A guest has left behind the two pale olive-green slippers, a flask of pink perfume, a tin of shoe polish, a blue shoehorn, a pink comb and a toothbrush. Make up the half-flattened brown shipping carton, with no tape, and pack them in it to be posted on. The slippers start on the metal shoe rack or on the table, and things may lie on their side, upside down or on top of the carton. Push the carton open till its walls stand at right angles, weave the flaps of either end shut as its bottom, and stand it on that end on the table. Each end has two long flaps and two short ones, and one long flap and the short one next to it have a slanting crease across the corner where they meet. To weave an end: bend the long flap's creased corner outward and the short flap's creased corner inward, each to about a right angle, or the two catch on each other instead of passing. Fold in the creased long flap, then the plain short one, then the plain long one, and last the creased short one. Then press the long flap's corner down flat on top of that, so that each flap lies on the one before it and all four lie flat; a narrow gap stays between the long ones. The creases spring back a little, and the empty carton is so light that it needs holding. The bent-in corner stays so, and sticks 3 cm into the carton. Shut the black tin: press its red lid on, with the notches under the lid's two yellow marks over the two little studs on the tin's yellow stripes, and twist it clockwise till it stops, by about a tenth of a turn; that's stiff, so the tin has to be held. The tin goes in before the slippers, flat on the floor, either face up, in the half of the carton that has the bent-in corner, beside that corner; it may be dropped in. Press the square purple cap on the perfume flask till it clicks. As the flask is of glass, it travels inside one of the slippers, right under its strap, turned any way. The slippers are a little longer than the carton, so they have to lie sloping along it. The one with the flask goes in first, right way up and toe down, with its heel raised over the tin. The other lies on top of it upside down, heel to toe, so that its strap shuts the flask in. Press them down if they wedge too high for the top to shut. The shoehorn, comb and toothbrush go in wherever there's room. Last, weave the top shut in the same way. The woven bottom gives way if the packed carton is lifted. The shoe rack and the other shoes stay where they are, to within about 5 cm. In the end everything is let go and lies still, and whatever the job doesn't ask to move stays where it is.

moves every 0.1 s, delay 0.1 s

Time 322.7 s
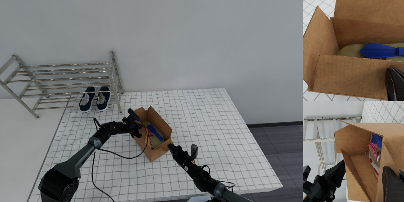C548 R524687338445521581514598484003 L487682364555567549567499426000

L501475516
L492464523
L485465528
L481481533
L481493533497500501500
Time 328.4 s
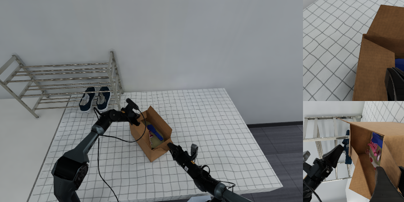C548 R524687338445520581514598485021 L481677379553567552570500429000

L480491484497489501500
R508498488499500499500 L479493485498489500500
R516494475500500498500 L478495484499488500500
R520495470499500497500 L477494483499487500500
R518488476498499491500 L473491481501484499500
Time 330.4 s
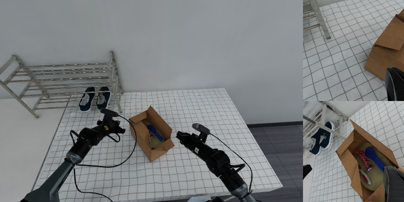C548 R532658341456549575578562506000 L457666359527565572594499466000

R491499529499486480500
R490501529498485480500
R490501529499484482500
R490503529499484482500
R491505529500483483500
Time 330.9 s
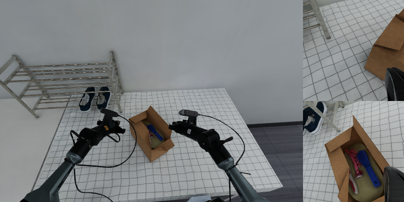C548 R527659355456561566589539523000 L457667359527565572594499466000

R491507529500483483500
R492508528500482484500
R492509528500481485500
R493511528500480486500
R493512528500480487500
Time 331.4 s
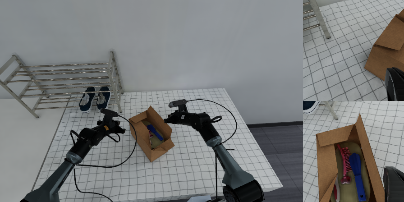C548 R524662368455570556586518547000 L457667359527565572594499466000

R496508517499486492500
R497508514500487493500
R497508513500488494500
R497508515501487494500
R498506509500491496500
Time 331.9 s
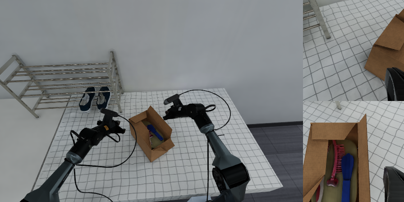C548 R522667376453574548577508563000 L457667359527565572594499466000

R499505507499492497500
R499503506499493498500
R499503506500493498500
R499504505500494498500
R499504505500494498500
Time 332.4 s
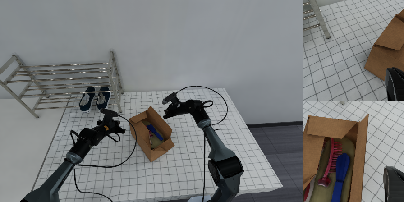C548 R521669380452576544571504571000 L457667359527565572594499466000

R499504505499494498500
R499503504499494498500
R500501502499496499500
hold
R500499498
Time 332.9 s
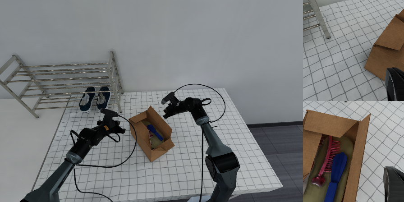C548 R521671382451577542566501575000 L457667359527565572594499466000

R500498498
R500498498
R500499498
hold
hold
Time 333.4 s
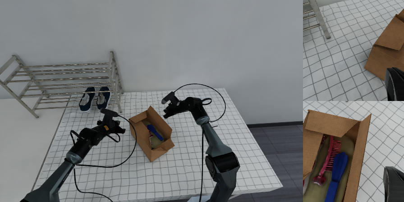C548 R521671382451577541566502575000 L457667359527565572594499466000

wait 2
R500499499502494502500
R499498499503487505500
R499504498505481507500
R498511497505479507500
R493526494504484505500
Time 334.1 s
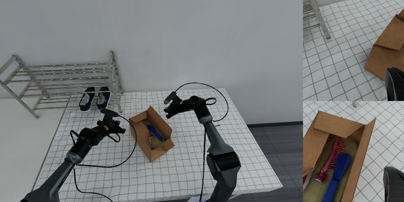C548 R521670382439571536552502585000 L457667359527565572594499466000

R489537491502489504500
R490531493501494502500
R484513491
R476499486
R469497480
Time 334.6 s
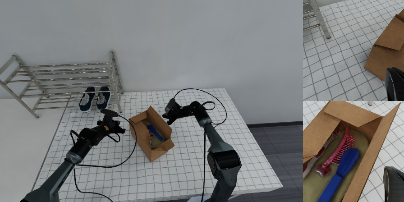C548 R517680378433568530543503590000 L457667359527565572594499466000

R465498477
R468509478
R470518479
R477524483
R482527486
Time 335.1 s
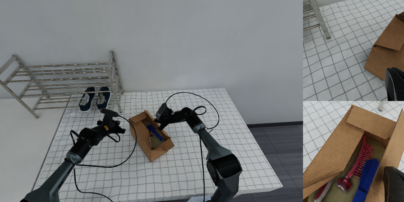C548 R505682371433567531544502590000 L457667359527565572594499466000

R495506481
R506484475
R515480466
R521487461
R524498460
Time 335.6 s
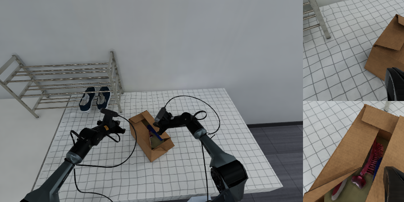C548 R507678361432567531544502590000 L457667359527565572594499466000

R525504462
R525504462
R525503460
R516503472
R516503472
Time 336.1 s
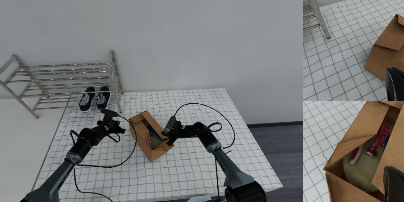C548 R518678348433567531544502590000 L457667359527565572594499466000

R519504468
R524504462
R516504471
R515506471
R518509468
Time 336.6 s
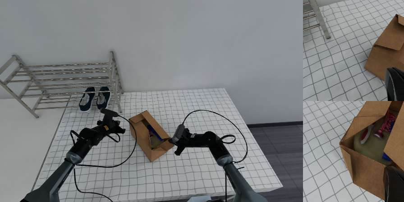C548 R526678337433567532544501590000 L457667359527565572594499466000

R519510467
R513523473
R508535481
R505536487
R498534503
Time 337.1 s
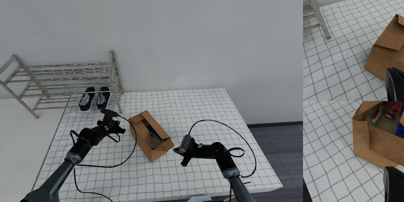C548 R532687327432568529543503590000 L457667359527565572594499466000

R491532516
R490526518
R489508516
R489491514
R489475512
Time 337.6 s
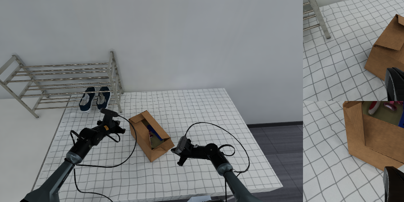C548 R528692334433567532544501590000 L457667359527565572594499466000

R491467510
R489467511
R486471514
R482483522
R480492526
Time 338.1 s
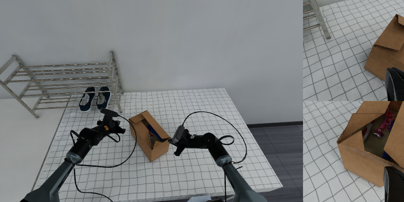C548 R523679341432566532544501590000 L457667359527565572594499466000

R485499519
R488506517
R490510517
R490511518
R491510516
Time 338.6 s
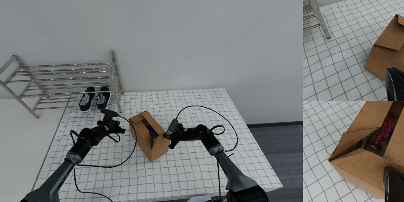C548 R518681348433568530543503590000 L457667359527565572594499466000

R493509512
R494510509
R495510508
R496511507
R496512506
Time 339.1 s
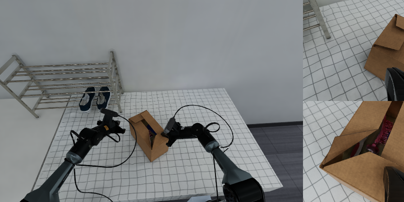C548 R516683351432567530543503590000 L457667359527565572594499466000

R497514505
R497512503
R498511501
R499510500
R499510500
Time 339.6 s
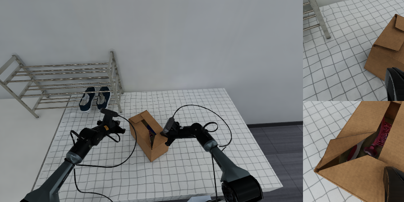C548 R515684353432566531543502590000 L457667359527565572594499466000

R500510500
R500510499
R500508499
R500506498
R500504498
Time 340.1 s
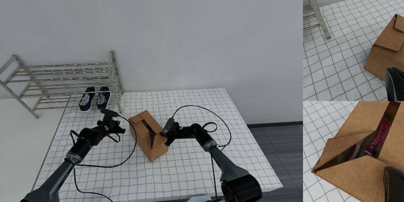C548 R515686353433567532544502590000 L457667359527565572594499466000

R500503498
R500502498
hold
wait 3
R494481496501502497500
R488462493503505495500
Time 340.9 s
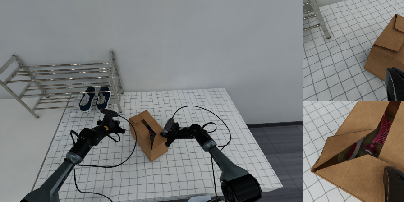C548 R514686352434568531544502590000 L457667359527565572594499466000

R482455492507509492500
R480453492511512491500
R476465491513514490500
R474474493515516489500
R473478493517518488500
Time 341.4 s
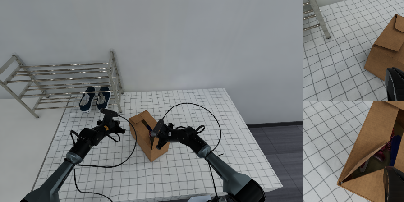C548 R505678345452577543552485584000 L457667359527565572594499466000

R472478493518518489500
R472480493517518489500
R474483492516518488500
R484499495512515492500
R494515499509512496500
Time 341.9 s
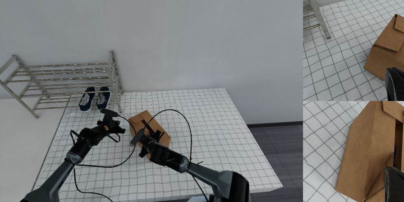C548 R494677339479572566560456567000 L457667359527565572594499466000

R500512503506507500500
R515504505504504501500
R524493506502502503500
R521489505502501504500
R520489507502500504500
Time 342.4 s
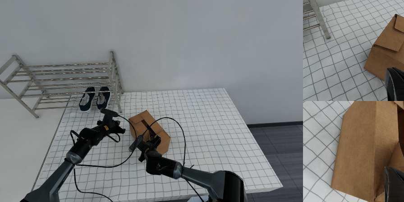C548 R500682340486570570563452561000 L457667359527565572594499466000

R519494506502500504500
R519496506502500504500
R517496505502500504500
R511492505502500504500
R508494505502500503500
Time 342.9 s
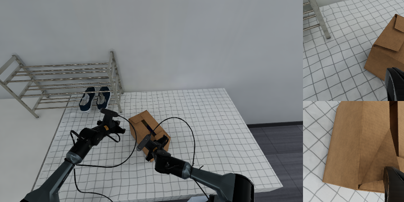C548 R506684341485570570563452562000 L457667359527565572594499466000

R506496505502501503500
R505498505502501503500
R505498505502501503500
R506498505502501503500
R507500504502501503500
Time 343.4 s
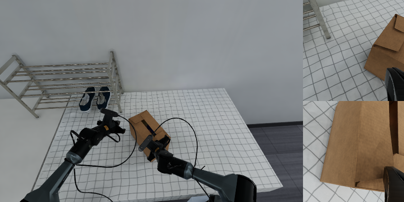C548 R507685341484569570562452562000 L457667359527565572594499466000

R507500504501502502500
R506499504501503502500
R506497504500503502500
R506497504500503502500
R505497503
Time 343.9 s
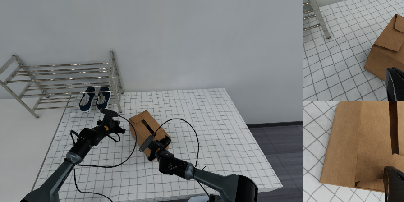C548 R508686342483569571562452562000 L457667359527565572594499466000

R505497503
R504497502
R502497501
R501498500
R500498500
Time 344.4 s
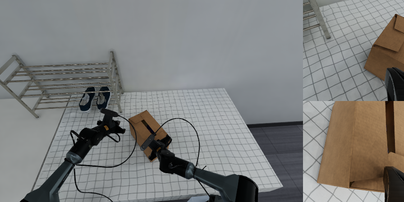C548 R509686343484569571564452561000 L457667359527565572594499466000

R499498500
R499498500
R499498500
R499498500
R499498500
R499498500
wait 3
R498501501
R497502503
R496504504
R495505505
R495505505
R496504504
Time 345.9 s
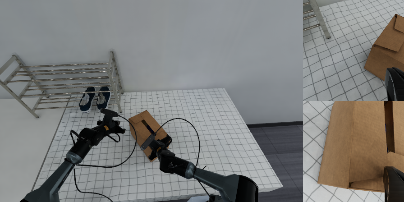C548 R509686343484569571565453560000 L457667359527565572594499466000

R496504503
R497504503
R497504503
R497504503
R497503502
R498502501
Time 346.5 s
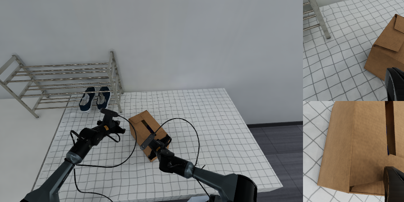C548 R508687344484568571565453560000 L457667359527565572594499466000

hold
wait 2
R503487498 L500500500500500500540
R506472495498500501500 L500500500500500500540
R508470495 L500500500500500500538
R520476486494501503500 L500500500500500500519
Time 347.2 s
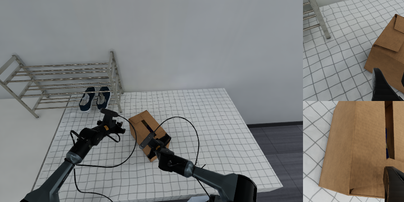C548 R508682343482569570564454562000 L457667359527565572594499466043

R530487478491502505500 L500500500500500500506
R531493476490502505500
R531500471489501505500
R531505467488501506500
R531507464488500507500
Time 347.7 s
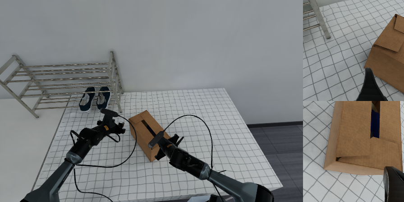C548 R519679335478576561569468565000 L457667359527565572594499466049

R528508461488499509540
R524508460489498510540
R520508463490498510538
R514506472493498507518
R510505475494497506506
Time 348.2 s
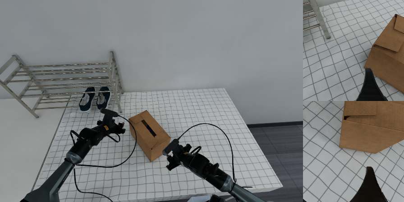C548 R528682322467580550572487568048 L457667359527565572594499466049

R508504477495497505500
R507504478496497505500
R506504480496498505500
R505504483497498504500
R504503485497498503500
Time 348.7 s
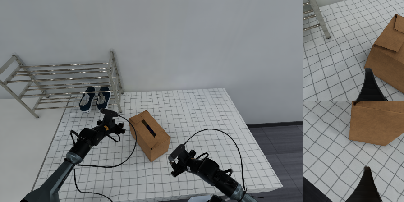C548 R530683316461580546572495570049 L457667359527565572594499466049

R504503486497498503500
R504503486498498503500
R504503486498498503500
R503502489498498502500
R502502492
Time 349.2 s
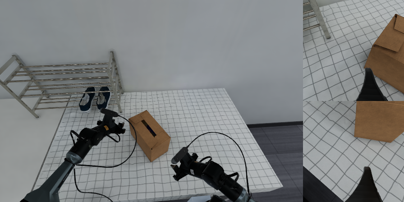C548 R531683313457579543571500570049 L457667359527565572594499466049

R502502494
R502502494
R502501494
R502501494
R501501495
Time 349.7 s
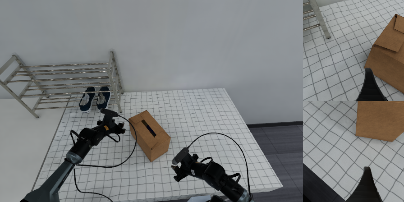C548 R531683312457579543571501571049 L457667359527565572594499466049

R501501497
hold
hold
hold
hold
